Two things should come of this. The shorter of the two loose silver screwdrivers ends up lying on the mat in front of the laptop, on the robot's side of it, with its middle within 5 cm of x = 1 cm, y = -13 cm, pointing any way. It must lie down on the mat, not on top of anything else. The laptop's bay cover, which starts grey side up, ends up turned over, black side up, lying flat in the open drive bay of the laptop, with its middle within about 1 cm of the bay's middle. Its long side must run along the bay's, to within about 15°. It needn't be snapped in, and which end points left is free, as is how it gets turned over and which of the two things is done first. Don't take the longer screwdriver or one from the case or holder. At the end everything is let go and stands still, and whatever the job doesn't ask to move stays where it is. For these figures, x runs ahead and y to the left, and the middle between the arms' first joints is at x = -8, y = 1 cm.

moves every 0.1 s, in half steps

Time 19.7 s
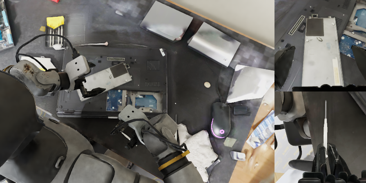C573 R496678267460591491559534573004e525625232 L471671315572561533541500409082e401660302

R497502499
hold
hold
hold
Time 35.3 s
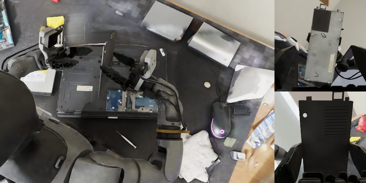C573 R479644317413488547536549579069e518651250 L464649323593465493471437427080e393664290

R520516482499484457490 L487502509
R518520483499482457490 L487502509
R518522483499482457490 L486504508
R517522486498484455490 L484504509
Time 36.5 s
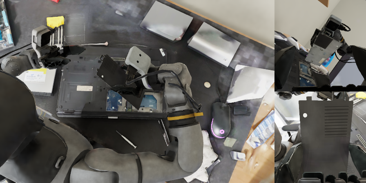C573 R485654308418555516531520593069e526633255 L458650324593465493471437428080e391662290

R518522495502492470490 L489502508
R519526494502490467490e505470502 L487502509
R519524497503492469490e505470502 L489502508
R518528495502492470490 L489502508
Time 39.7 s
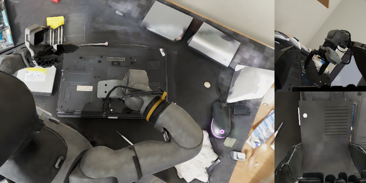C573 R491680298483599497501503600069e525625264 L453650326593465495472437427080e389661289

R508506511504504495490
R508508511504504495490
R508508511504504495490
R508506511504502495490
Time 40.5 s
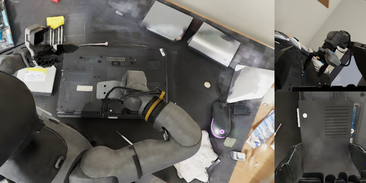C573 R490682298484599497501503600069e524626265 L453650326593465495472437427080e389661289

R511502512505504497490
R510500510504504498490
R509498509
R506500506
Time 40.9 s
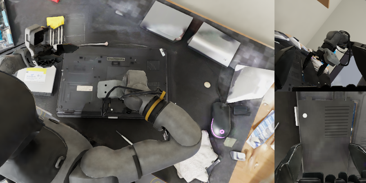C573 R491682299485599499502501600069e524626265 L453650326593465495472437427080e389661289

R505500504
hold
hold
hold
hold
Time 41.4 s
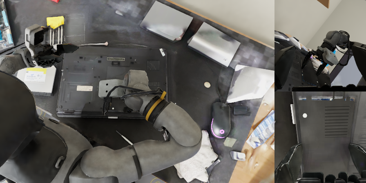C573 R492682300486599500503501600069e524626265 L453650326593465495472437427080e389661289

R496498497
R496498497
R493498499
R491498500
R492498502
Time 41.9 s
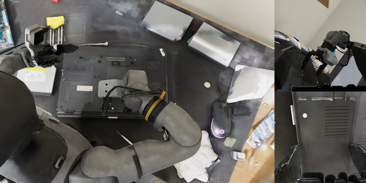C573 R491682300486599500503501600069e524626265 L453650326593465495472437427080e389661289

R494498501
R496498500
hold
R496498502500498500514
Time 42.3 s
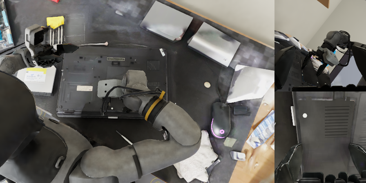C573 R491682300486599500503500600069e524626265 L453650326593465495472437427080e389661289

R498498501502498499514
R500500500500500500510
hold
hold
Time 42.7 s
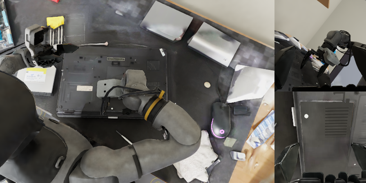C573 R490682300486599500502500600081e524626265 L453650326593465495472437427080e389661289

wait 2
R502490499
R501478497
R502466499
R497462499502500504500
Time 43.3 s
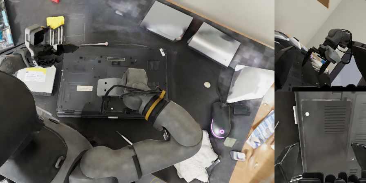C573 R491679300486599500503500600081e524625265 L453650326593465495472437427080e389661289

R497462499
R496472500
R499472498500500504500
R503470494500504509500
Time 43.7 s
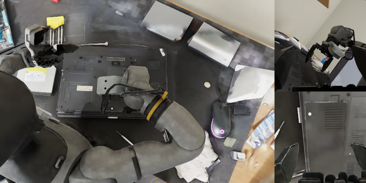C573 R491675299485599500504500600081e525622264 L453650326593465495472437427080e389661289

R503464494501504511500
R501464493502504512500
R501464493501502511500
R501464493501504511500
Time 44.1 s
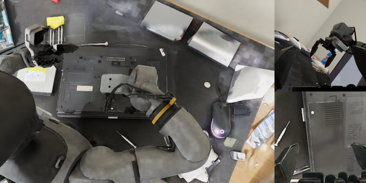C573 R493668298478598502508500600081e526619259 L453650326593465495472437427080e389661289

R500464491501502511500
R500476496500502509500
R496488497
R496496500
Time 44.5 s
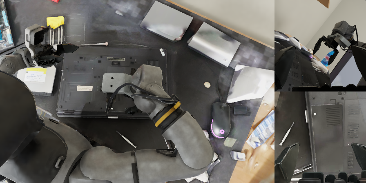C573 R493665297475597502509500600081e527618256 L453650326593465495472437427080e389661289

R498496501
R498498501
hold
hold
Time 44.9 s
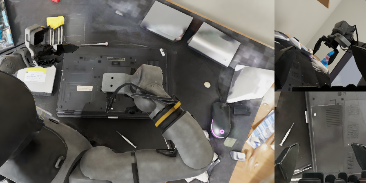C573 R493665297474597502509500600081e527618256 L453650326593465495472437427080e389661289

hold
hold
hold
hold
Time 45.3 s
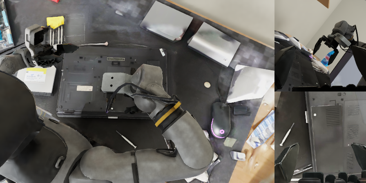C573 R493665297474597502509500600081e527618256 L453650326593465495472437427080e389661289

hold
hold
hold
hold
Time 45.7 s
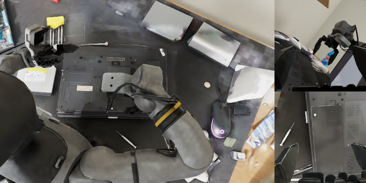C573 R493665297474597502509500600081e527618256 L453650326593465495472437427080e389661289

done
